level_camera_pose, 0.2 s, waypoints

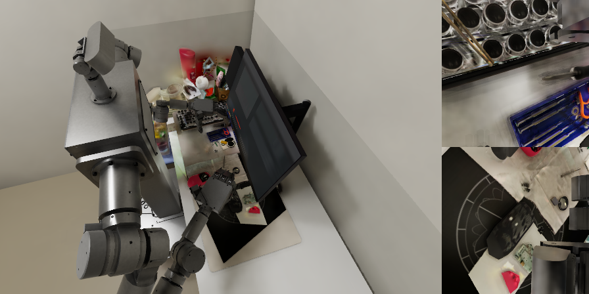R -18 833 363, -1 96 28, -86 14 -50, 60, tips -61 -57 143, -75 -126 141, -50 -144 139, -6 -90 63. L -58 925 792, -4 95 -32, 88 18 43, 123, tips -61 50 146, -92 187 128, -72 216 121, -11 105 32. Camera 973, 0 82 57, 100 0 0
R496708341499596528414514450060t500500500i500500500m500500500r500500500 L485731448496595468588518543123t500500500i500500500m500500500r500500500

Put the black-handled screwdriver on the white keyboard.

R496708341499596529414514450062i500501500m500501500r500500501 L486731448496594467588518543124m499501500
